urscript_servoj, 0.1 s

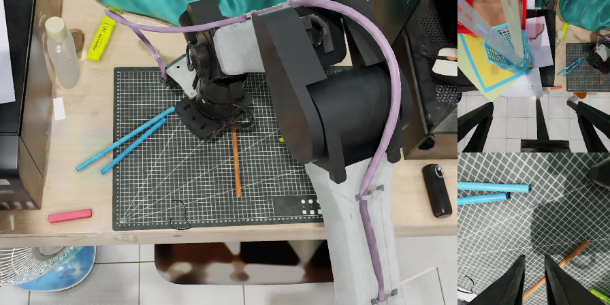R joints 20 138 82 -29 -3 -19, 396 -71 45, 6 7 -100, 63 -78 -1, 20. L joints 13 74 92 -80 5 11, 272 268 452, 47 2 -88, 3 -100 -1, 90. Camera -2 -1 845, 40 -12 -91, -5 -99 11
servoj([0.3420, 2.4140, 1.4312, -0.5071, -0.0455, -0.3370]) # right
rq_move(197) # right
servoj([0.2269, 1.2983, 1.5976, -1.3929, 0.0892, 0.1834]) # left
rq_move(0) # left

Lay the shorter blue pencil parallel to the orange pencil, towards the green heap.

servoj([0.4103, 2.3839, 1.4670, -0.5613, -0.1000, -0.6868]) # right
rq_move(190) # right
